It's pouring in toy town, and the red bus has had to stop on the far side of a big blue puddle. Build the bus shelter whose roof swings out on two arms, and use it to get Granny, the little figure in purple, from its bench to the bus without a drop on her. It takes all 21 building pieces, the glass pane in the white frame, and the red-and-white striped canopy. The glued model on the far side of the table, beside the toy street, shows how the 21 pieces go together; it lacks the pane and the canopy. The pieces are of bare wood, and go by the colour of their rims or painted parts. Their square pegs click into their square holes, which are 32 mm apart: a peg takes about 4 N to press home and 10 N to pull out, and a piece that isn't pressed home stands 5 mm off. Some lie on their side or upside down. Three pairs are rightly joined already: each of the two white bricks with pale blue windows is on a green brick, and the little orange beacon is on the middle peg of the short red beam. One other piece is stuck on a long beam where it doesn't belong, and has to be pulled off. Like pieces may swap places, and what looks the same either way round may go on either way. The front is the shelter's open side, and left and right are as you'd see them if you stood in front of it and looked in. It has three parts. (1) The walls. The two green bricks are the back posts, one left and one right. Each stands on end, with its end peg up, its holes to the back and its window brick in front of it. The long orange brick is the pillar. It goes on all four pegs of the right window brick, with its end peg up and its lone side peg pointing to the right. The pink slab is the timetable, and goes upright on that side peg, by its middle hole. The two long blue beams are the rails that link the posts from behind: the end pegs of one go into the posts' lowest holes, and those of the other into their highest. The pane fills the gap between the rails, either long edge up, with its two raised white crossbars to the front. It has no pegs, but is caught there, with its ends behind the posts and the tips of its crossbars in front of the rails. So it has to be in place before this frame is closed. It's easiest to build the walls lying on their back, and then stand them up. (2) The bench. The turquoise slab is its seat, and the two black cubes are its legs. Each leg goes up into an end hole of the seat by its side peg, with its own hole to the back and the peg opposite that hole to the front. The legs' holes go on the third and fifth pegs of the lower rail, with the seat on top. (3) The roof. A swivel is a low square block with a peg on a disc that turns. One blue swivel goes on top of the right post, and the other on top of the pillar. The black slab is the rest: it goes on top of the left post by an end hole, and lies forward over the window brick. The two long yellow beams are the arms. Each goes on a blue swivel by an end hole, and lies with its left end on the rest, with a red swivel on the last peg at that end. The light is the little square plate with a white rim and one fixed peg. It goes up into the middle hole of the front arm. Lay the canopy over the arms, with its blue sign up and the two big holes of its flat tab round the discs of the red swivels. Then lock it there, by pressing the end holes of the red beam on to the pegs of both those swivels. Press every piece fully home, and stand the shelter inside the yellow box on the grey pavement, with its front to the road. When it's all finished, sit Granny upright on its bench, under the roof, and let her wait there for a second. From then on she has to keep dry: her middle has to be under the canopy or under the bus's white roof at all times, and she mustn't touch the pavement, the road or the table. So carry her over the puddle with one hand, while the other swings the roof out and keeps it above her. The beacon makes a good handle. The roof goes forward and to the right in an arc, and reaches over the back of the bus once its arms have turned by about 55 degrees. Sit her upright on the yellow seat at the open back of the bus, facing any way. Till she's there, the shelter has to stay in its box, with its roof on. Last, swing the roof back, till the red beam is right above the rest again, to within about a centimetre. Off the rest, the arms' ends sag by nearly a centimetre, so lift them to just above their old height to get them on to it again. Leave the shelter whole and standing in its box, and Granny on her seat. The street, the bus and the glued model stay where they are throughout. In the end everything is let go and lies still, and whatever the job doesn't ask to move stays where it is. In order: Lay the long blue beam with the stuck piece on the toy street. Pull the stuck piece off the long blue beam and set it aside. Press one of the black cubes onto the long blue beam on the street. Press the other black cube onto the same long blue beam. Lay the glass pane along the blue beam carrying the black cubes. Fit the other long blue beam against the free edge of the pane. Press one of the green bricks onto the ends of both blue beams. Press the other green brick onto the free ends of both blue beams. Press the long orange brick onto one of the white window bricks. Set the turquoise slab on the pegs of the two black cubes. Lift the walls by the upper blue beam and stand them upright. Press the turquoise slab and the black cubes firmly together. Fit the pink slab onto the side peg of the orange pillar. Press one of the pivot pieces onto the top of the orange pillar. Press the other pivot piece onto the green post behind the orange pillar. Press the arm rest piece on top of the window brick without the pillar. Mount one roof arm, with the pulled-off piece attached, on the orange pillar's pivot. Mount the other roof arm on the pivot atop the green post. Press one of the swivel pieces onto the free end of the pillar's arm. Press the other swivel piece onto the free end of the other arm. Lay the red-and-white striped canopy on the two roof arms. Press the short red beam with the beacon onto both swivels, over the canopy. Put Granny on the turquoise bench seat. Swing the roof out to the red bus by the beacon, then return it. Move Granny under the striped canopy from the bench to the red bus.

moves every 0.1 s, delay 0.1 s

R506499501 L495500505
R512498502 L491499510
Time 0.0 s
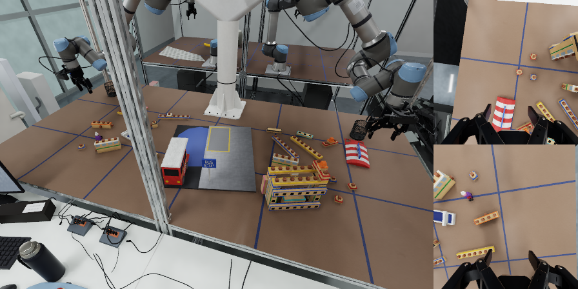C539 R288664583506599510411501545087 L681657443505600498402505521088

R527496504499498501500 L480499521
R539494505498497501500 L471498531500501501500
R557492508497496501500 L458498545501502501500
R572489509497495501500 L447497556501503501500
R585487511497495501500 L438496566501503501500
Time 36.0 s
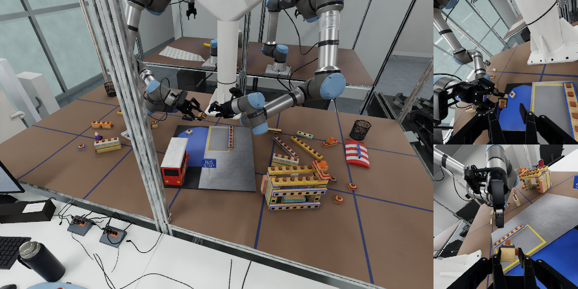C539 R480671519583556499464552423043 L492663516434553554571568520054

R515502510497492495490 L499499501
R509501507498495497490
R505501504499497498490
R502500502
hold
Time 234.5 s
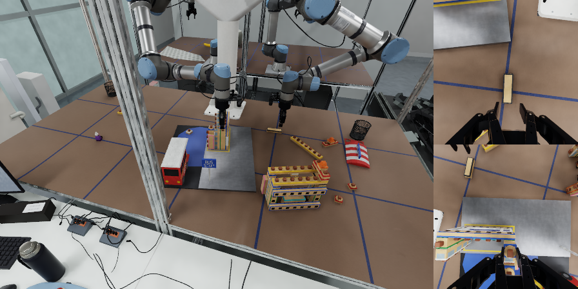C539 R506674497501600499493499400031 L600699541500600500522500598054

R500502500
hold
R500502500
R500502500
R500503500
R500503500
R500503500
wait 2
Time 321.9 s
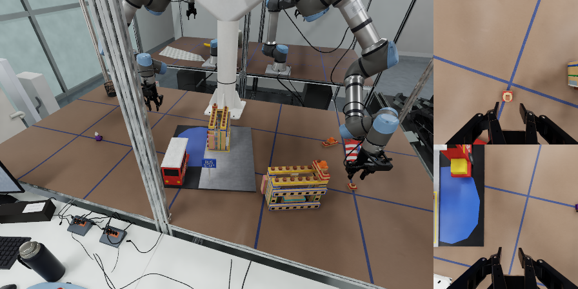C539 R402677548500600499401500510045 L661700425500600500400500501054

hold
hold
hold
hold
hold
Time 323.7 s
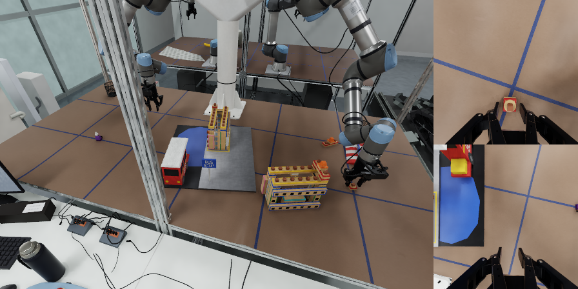C539 R402677548500600499401500510045 L662711425499600500400499501054

L499500501500500499460
hold
L498500501500500500460
L499500501501500500470
L500501501501500500470
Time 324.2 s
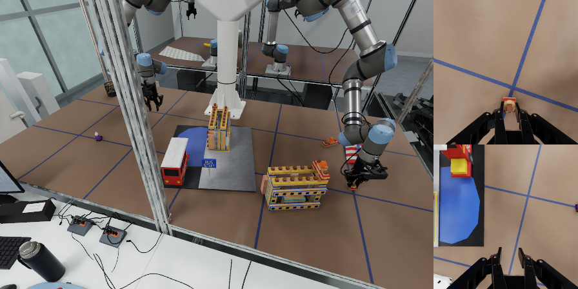C539 R402677548500600499401500510045 L662712425500600500400500501031

L500501501501500500470
hold
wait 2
L500493500
L500487500
L495474503
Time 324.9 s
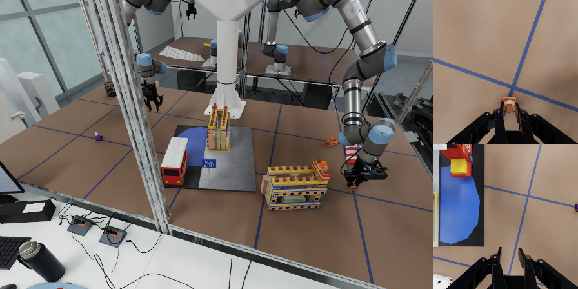C539 R402677548500600499401500510045 L662712425500600501400500501031

L491463506
L480455515
L470449523
L459442533
L450436540
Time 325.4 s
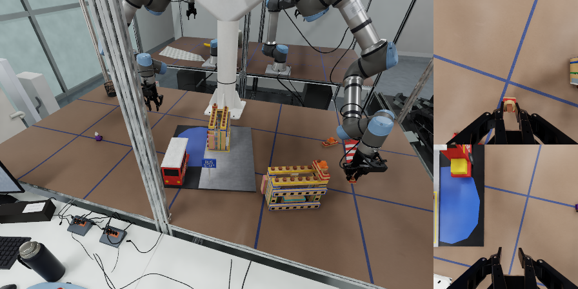C539 R402677548500600499401500510045 L658701428500600501400500501031

L444431545499501500490
L440428549
L438428551
L436427552
L433433555500501500490
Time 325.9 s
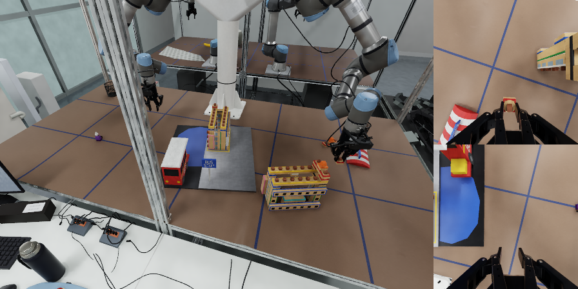C539 R402677548500600499401500510045 L641681441500600501400500502031

L430439558
L426452561
L422463564500502500490
L419476566
L417485568
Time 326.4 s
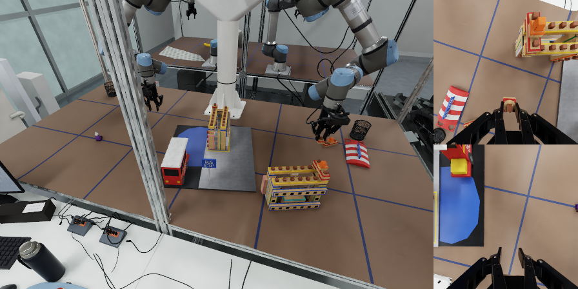C539 R402677548500600499401500510045 L619665458500600501400500503031

L415491568
L415495568499502500490
L414497569
L414498569
L414498569
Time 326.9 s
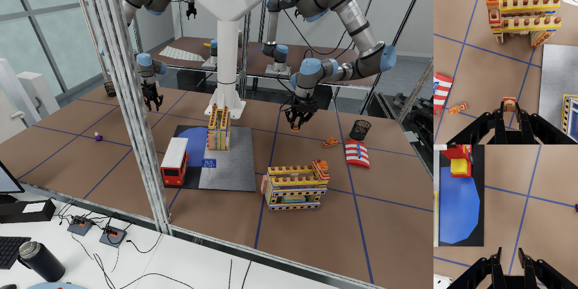C539 R402677548500600499401500510045 L594662479501600501400501505031

L414498569500501501490
L414498569
L414498569500502501490
L414498569
L414498569
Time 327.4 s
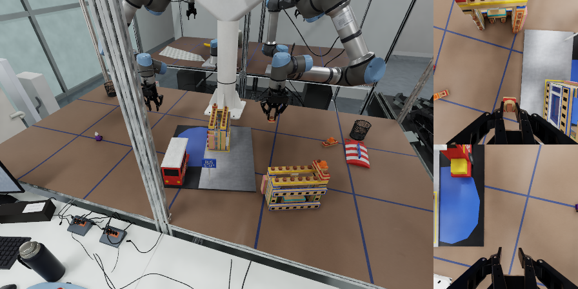C539 R402677548500600499401500510045 L568662499500600501400500506031

L414498569
L414498569
L414498569500501500490
L414498569
L418499566500502500490
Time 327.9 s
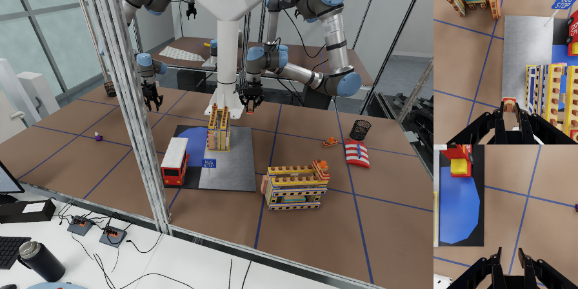C539 R402677548500600499401500510045 L543662520500600501400500508031

L421499563
L430499556
L438499550
L450501540
L461503531
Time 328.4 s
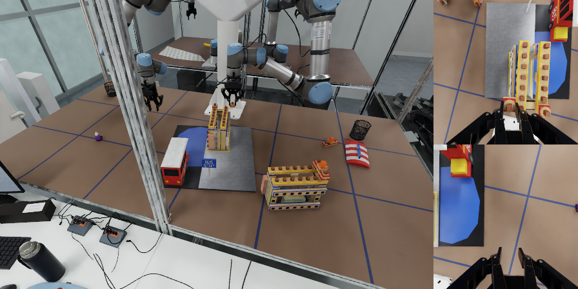C539 R402677548500600499401500510045 L520662538500600501400500509031

L473507521
L483511513
L490509507
L494507503
L497504501
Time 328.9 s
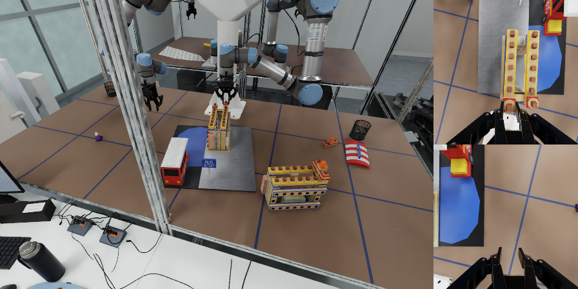C539 R402677548500600499401500510045 L513664545500600501400500509031

L498502500
hold
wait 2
L501502500499501501490
L503503501
L504503501
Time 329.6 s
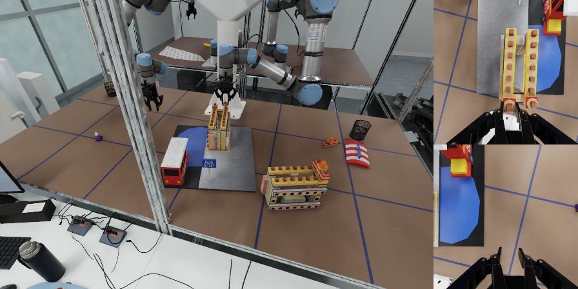C539 R402677548500600499401500510045 L512665545500600501400500510031

L504502501
L503501501
hold
hold
hold
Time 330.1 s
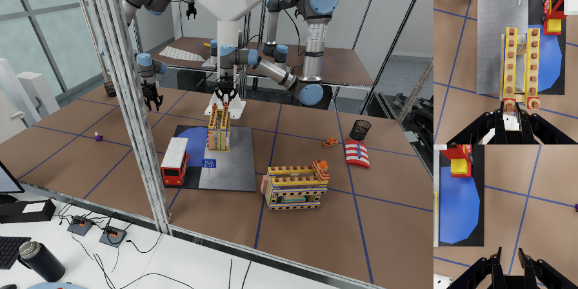C539 R402677548500600499401500510045 L513665545499600500401499510031

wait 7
L499501500
hold
hold
hold
L500502500
hold
hold
L500502500
L501502500
L501502500
L501502500
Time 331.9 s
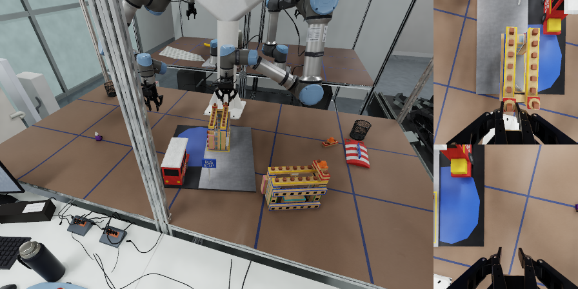C539 R402677548500600499401500510045 L513666545499600500401499510031

L500502500
L500502500
L500502500
L500500500
L500500500
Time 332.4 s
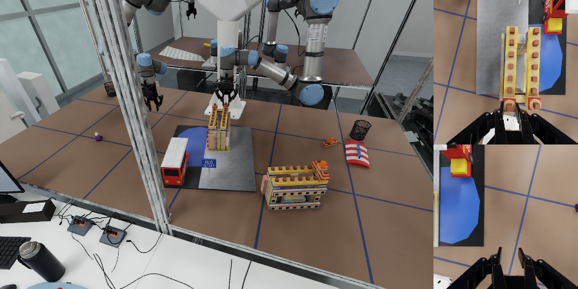C539 R402677548500600499401500510045 L513667545499600500401499510031

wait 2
L500501500
hold
L500502500
L500503500
L500504500
L500504500
L500504500
L500504500
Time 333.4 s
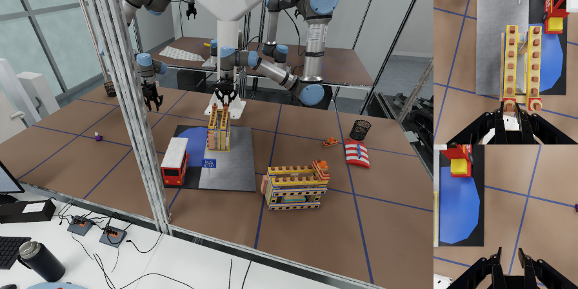C539 R402677548500600499401500510045 L513668545499600500401499510031

L501504500
L501504500
L501503500
L501503500
L501503500
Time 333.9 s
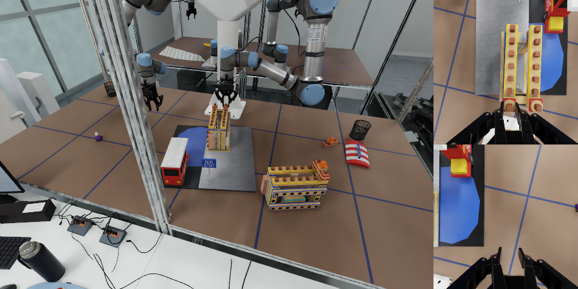C539 R402677548500600499401500510045 L513668545499600500401499510031

L502503500
L502503500
L502503500
L500500500
hold
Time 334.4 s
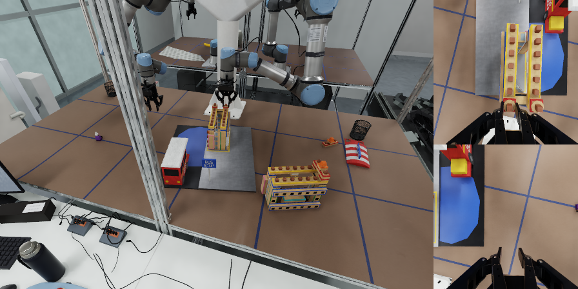C539 R402677548500600499401500510045 L513669545499600500401499510031

L500499500
L500498500
hold
L499498500
L498498500500499500490
L497498500
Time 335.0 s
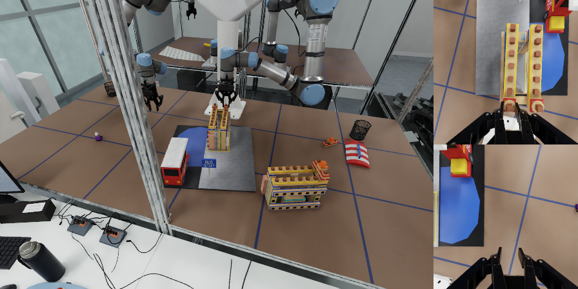C539 R402677548500600499401500510045 L513669545499600500401499510031

L496498500500498501490
L497499500500498501516
L498499500500499501516
L498499500500499500516
L499499500500500500516
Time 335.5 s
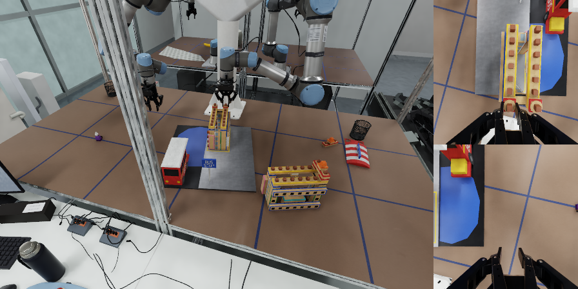C539 R402677548500600499401500510045 L512669545499600500400499509031

L499499500500500500515
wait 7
L500493499
L500486500
L502475499
L503466499
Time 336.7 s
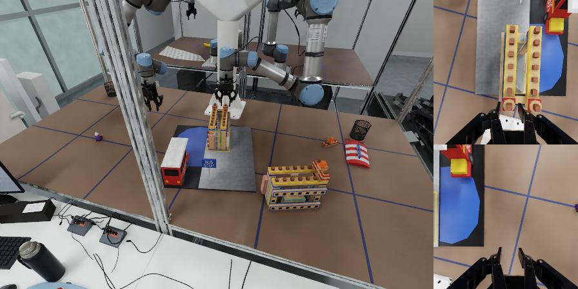C539 R402677548500600499401500510045 L512667545499600500400499509046

L512468497500500500483
L520473495500501500483
L536485490500501500483
L550496485500502500490
L569505479500503500492
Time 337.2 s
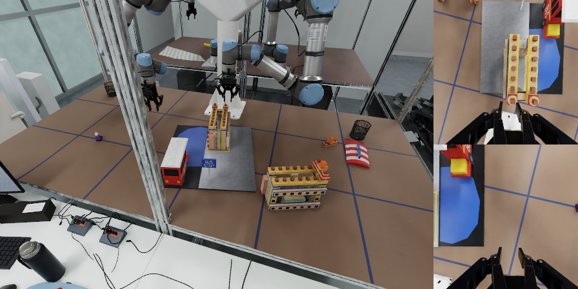C539 R402677548500600499401500510045 L517659544499600500400499509033

L582511475500504500500
L593514472500504501500
L600516470500505501500
L603516469500505501500
L605517469500505500500
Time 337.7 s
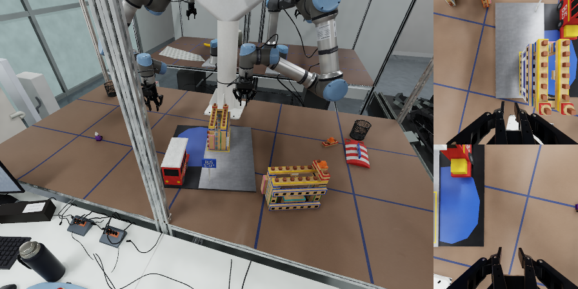C539 R402677548500600499401500510045 L541663536499600500401499513029

L606516469500505500500
L606516469500505500500
L606516469500504500500
L607517469500504500500
L607517469500504500500
